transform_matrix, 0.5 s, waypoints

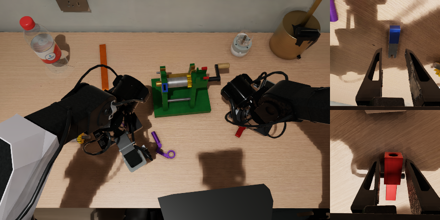R 303 -198 15, 21 -15 -97, -60 -80 -1, 30. L 290 149 53, 10 3 -99, -43 90 -2, 29. Camera 100 56 683, 37 -4 -93, -12 -99 0
right matrix: 0.772 -0.599 0.214 0.303 -0.580 -0.801 -0.148 -0.198 0.260 -0.010 -0.965 0.015; gripper: 0.030
left matrix: -0.898 -0.428 0.100 0.290 -0.428 0.903 0.030 0.149 -0.103 -0.016 -0.995 0.053; gripper: 0.029

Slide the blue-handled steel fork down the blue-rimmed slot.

right matrix: 0.871 -0.410 0.272 0.303 -0.402 -0.912 -0.087 -0.203 0.284 -0.033 -0.958 0.038; gripper: 0.044
left matrix: -0.903 -0.420 0.085 0.293 -0.419 0.907 0.039 0.153 -0.094 0.000 -0.996 0.012; gripper: 0.023
